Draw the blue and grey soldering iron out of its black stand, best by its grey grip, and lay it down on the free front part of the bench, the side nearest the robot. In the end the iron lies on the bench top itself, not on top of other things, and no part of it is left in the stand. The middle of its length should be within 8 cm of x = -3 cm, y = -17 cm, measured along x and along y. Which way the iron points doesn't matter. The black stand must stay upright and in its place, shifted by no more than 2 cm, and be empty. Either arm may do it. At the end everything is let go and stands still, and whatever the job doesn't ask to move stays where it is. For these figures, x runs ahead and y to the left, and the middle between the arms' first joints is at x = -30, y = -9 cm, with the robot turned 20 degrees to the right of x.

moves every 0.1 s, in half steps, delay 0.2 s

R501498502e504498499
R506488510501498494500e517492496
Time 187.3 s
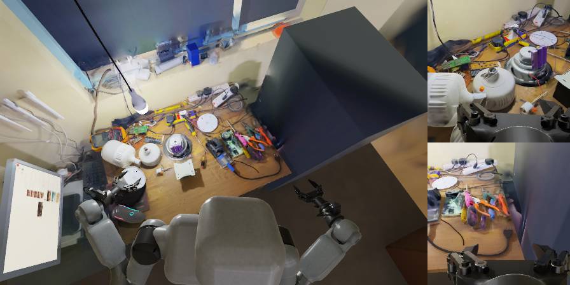C569 R614778301472559576594500534090e574758180 L389780311533561572591500459090e412755186

R511478521503494488500e537480493
R512466534504490484500e558468490
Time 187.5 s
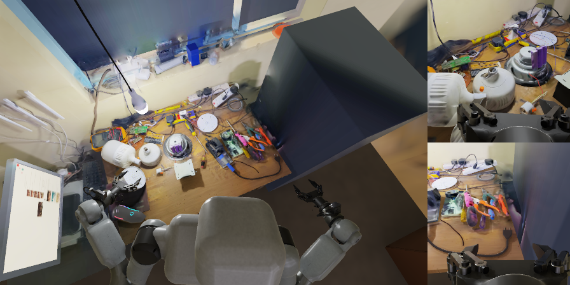C569 R615778302473558576594500534090e575758180 L389780311533561572591500459090e412755186

R511456546507488481500e575456490
R505450557508484477500e587444490
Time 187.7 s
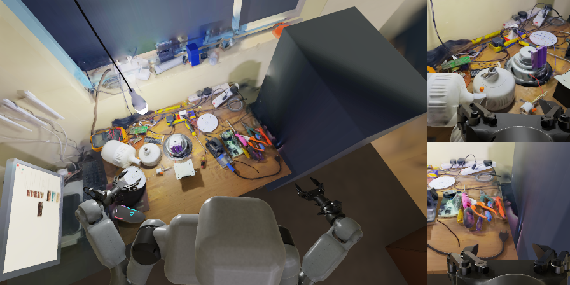C569 R616775304474558577593495536090e579756179 L389780311533561572591500459090e412755186

R492446568508482477500e600430496
R475444578508480477500e608418506
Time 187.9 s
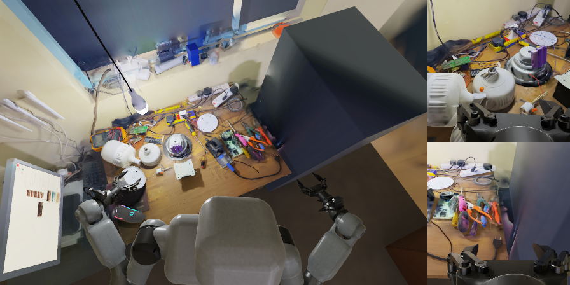C569 R618769311475557578591485540090e589750178 L389780311533561572591500459090e412755186

R455448584507476479500e613406518
R431452588508474483500e616398533
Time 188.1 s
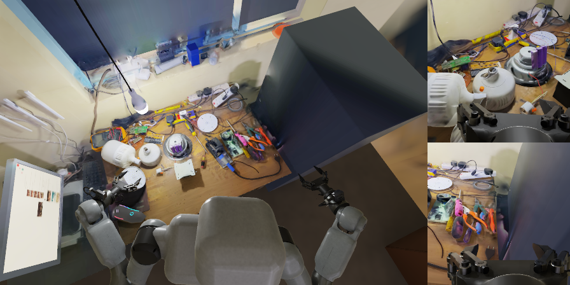C569 R617764317475556579588479542090e597744178 L389780311533561572591500459090e412755186

R410464589507472487500e614390549
R387480583504472491500e607386568
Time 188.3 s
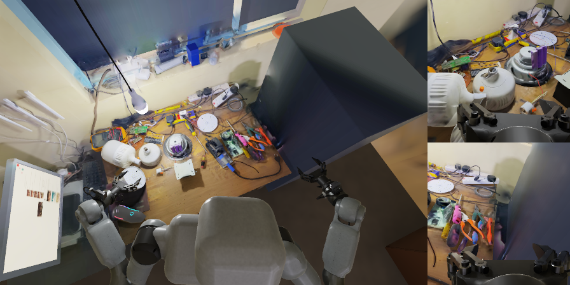C569 R613758327473555579583472547090e608735180 L389780311533561572591500459090e412755186

R370498575499474496500e598384586
R353516563496474501500e588388604
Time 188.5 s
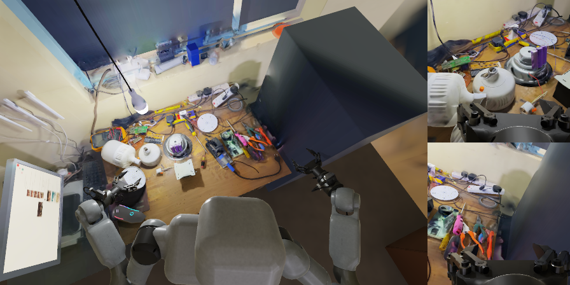C569 R604753336469552579578467553090e619724185 L389780311533561572591500459090e412755186

R345536551493476504500e573394621
R341556533488480507500e558404634
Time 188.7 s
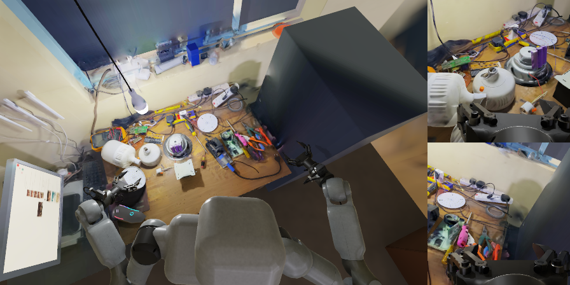C569 R592752344463552577574467558090e628713194 L389780311533561572591500459090e412755186

R342572515484484508500e541418644
R347586495480488507500e525432650
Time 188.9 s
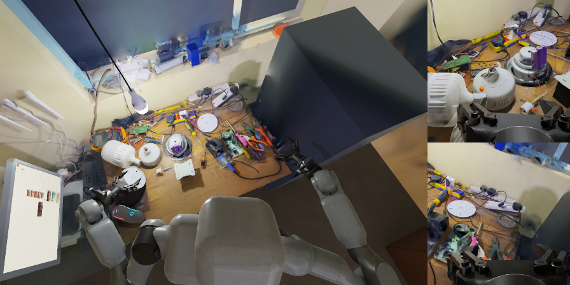C569 R577755350457552574572470563090e635703206 L389780311533561572591500459090e412755186

R355598479478490507500e508446650
R363606462476492506500e496462649
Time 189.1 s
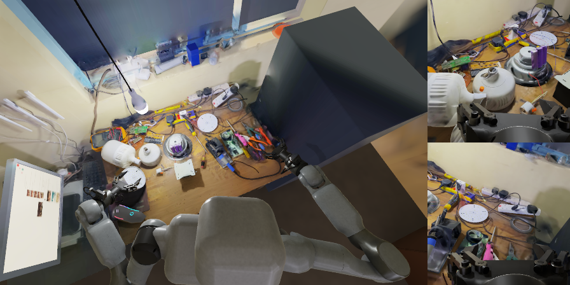C569 R563762352453554570571476566090e638696220 L389780311533561572591500459090e412755186

R380608450473494502500e484474642
R397604442473496500500e474486632
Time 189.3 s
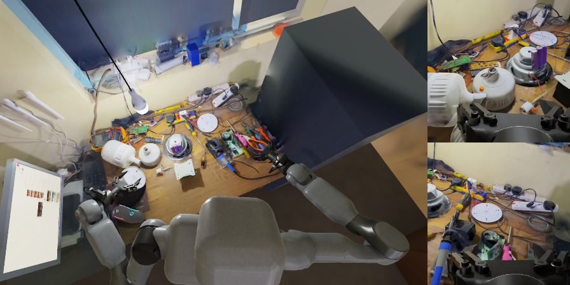C569 R550771351451557566571483568090e639691234 L389780311533561572591500459090e412755186

R411596437476498498500e469496618
R427590430478498497500e466502603
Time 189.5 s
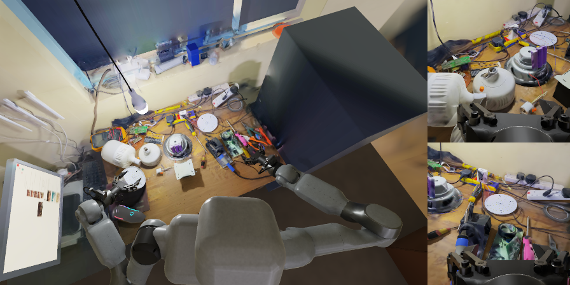C569 R540781347450563560571489569090e637688248 L389780311533561572591500459090e412755186

R438576435480498497500e466506586
R455564441483498496500e469508569
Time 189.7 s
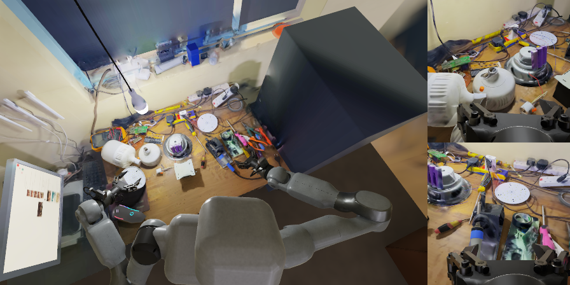C569 R533791341452567556572494569090e634688259 L389780311533561572591500459090e412755186

R467544457488498497500e476508548
R478526472494498499500e485506527
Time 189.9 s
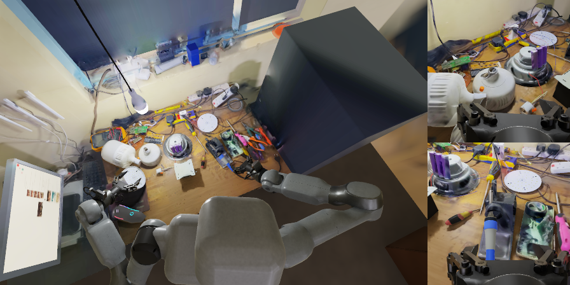C569 R528798336453572551572498569090e631689267 L389780311533561572591500459090e412755186

R489510485e493504513
R496504493
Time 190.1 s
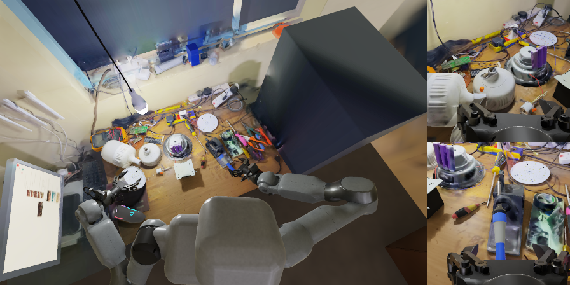C569 R525802332453574549572499570090e629689271 L389780311533561572591500459090e412755186

hold
hold
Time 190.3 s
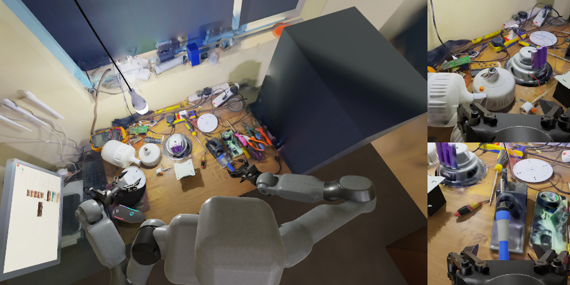C569 R525803331453574548572500570090e629690272 L389780311533561572591500459090e412755186

hold
R484520515500500500461
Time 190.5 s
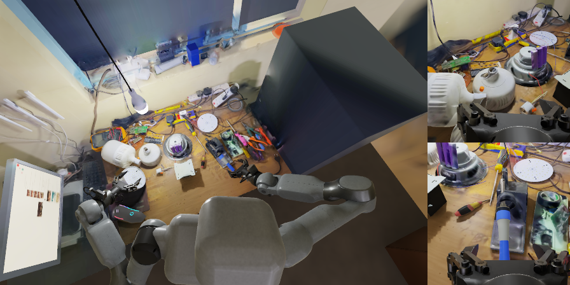C569 R525803331453574548572500570090e629690272 L389780311533561572591500459090e412755186

R470538530500500500461
R468542529500498500472
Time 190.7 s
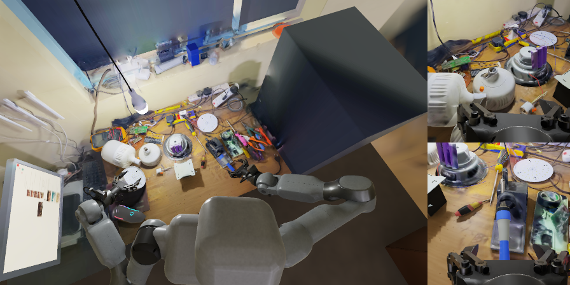C569 R524803331453574548572500570085e628690273 L389780311533561572591500459090e412755186

R471538524500498500490
R479532519
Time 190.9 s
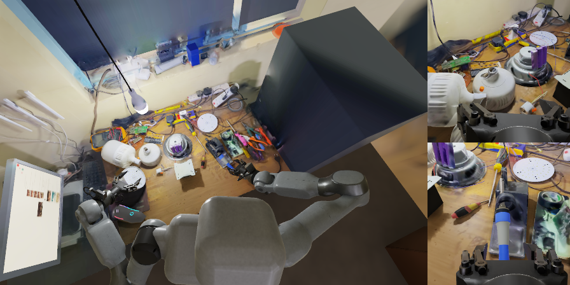C569 R521807335453574549572500570058e625692278 L389780311533561572591500459090e412755186

R482526516
R485522513
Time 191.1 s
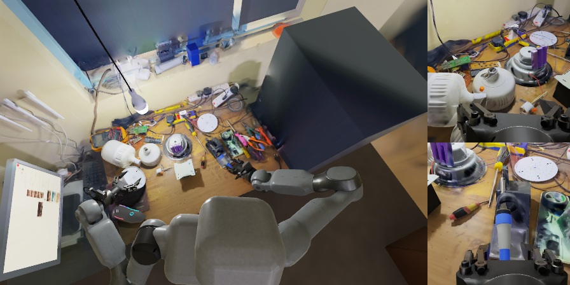C569 R519810337453574548572500570053e622694282 L389780311533561572591500459090e412755186

R487518511
R492510506
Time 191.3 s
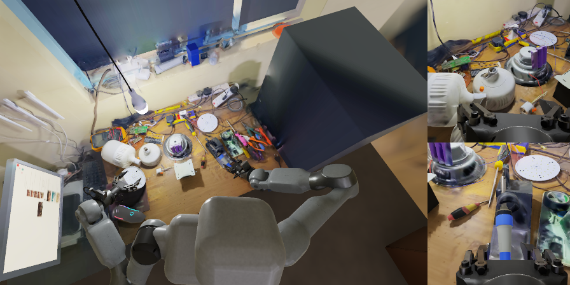C569 R517813338453574548571500570052e620696285 L389780311533561572591500459090e412755186

R494508507
R494508507
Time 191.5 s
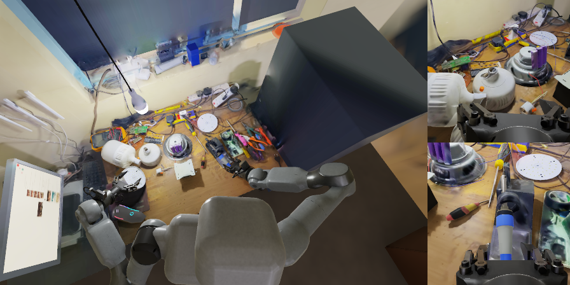C569 R516814339453574548571500570052e618697287 L389780311533561572591500459090e412755186

R494510507
R494508507
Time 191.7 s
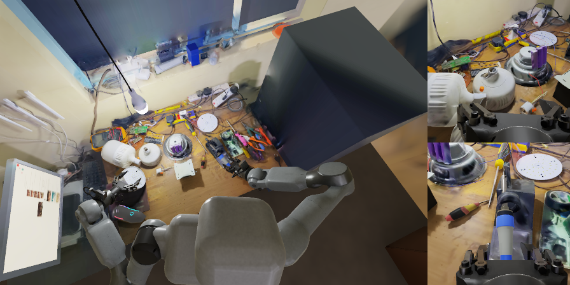C569 R516815340453574548571500570052e618697287 L389780311533561572591500459090e412755186

R496508507
R494508507
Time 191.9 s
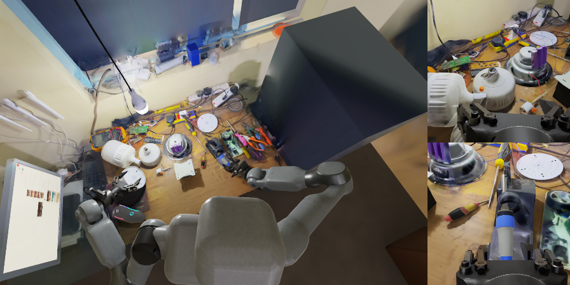C569 R515816340453574548571500570052e617698288 L389780311533561572591500459090e412755186

R495508505
R498504501500500500460
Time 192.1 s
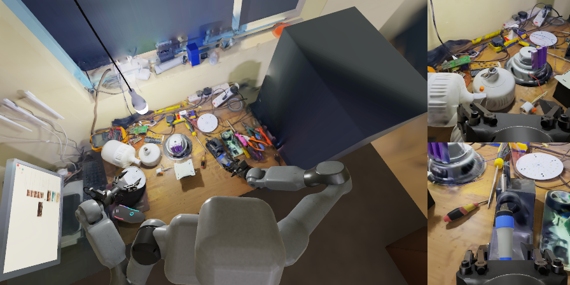C569 R515817341453574548571500570052e616699289 L389780311533561572591500459090e412755186

R500500502500502500460
R500500500500502500460
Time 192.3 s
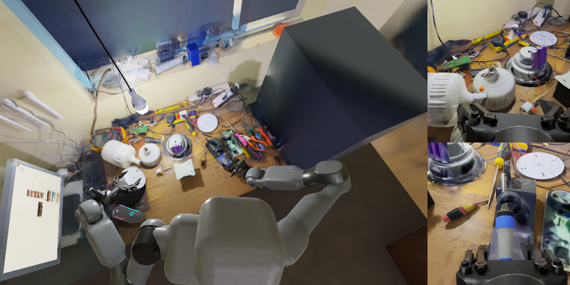C569 R514817341453574548571500570047e616699289 L389780311533561572591500459090e412755186

R498500500500500500476
R498500500500500500476
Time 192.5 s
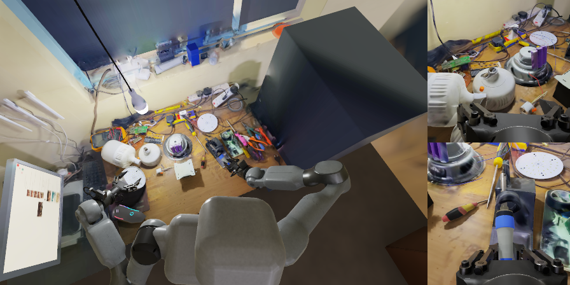C569 R515817341453574548572499570025e616699289 L389780311533561572591500459090e412755186

R498500500500500500476
hold
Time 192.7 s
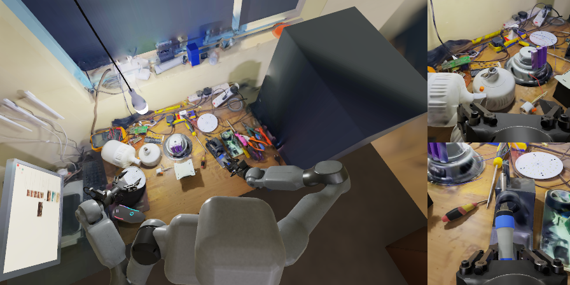C569 R515817342454574549572499570026e616699289 L389780311533561572591500459090e412755186

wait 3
R505500495496500499490
R511500490495500497490
R521502481495500495490
R529504474
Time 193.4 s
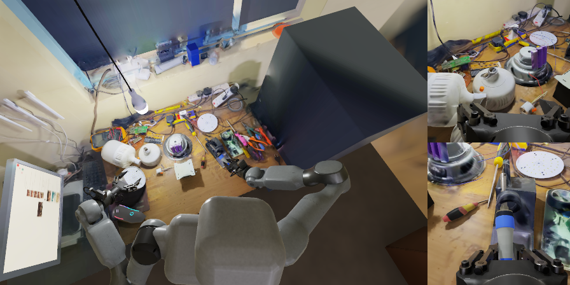C569 R515817341454575547572500570026e616699289 L389780311533561572591500459090e412755186

R537506466497500497490
R542506463
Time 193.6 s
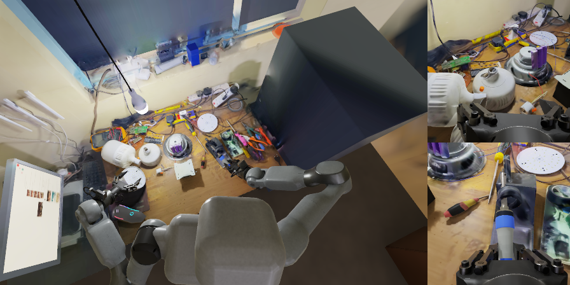C569 R516818339455576546572500570026e617698288 L389780311533561572591500459090e412755186

R545504458497500495490
R550504455495502495490
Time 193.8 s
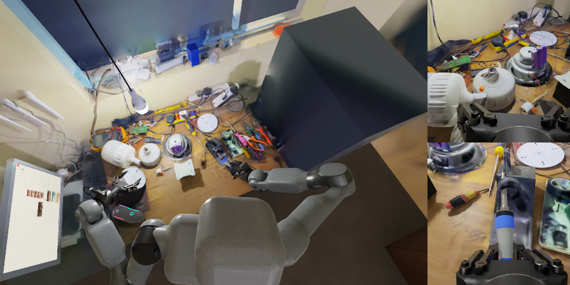C569 R520819335455577545571500570026e619697286 L389780311533561572591500459090e412755186

R551498453493502494490
R553494453492502492490
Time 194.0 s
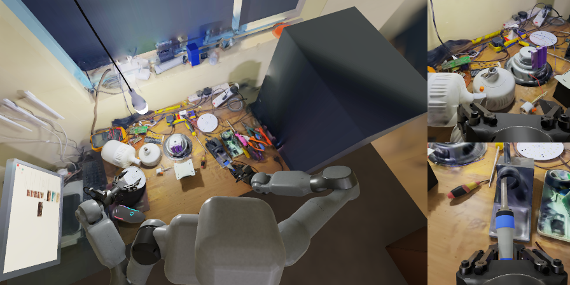C569 R524819330457579544571500570026e622696282 L389780311533561572591500459090e412755186

R538490462495496495490
R522490470499490498490
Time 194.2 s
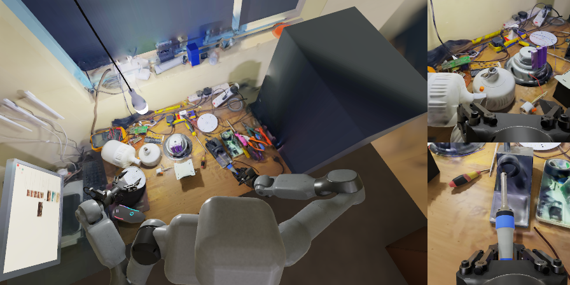C569 R529820325459581542571500570026e625695278 L389780311533561572591500459090e412755186

R507494471497480495490
R493494469497472495490
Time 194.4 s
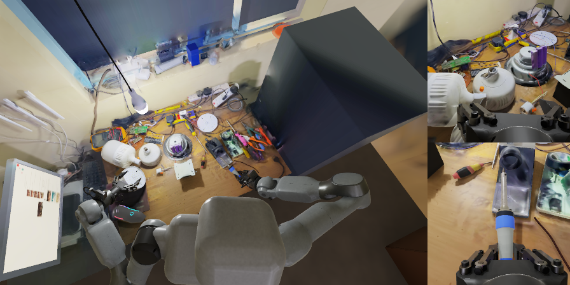C569 R532819321459582539569500572026e627693275 L389780311533561572591500459090e412755186

R479490476499468496490
R469494474499468496490
